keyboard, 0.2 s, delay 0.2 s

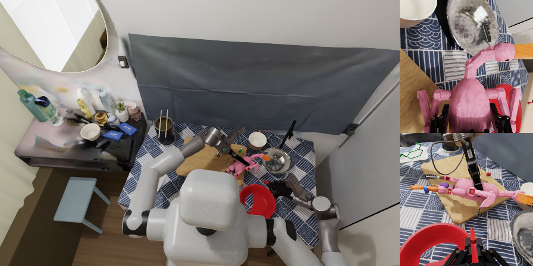R 335 1086 436, -62 51 59, 67 -4 74, 8. L 234 1135 572, 70 69 -20, 44 -63 -64, 62. Camera 1243, 0 83 56, 100 0 0

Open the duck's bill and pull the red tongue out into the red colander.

R> a7 f37 s10 k2 q2 x8 L> x41
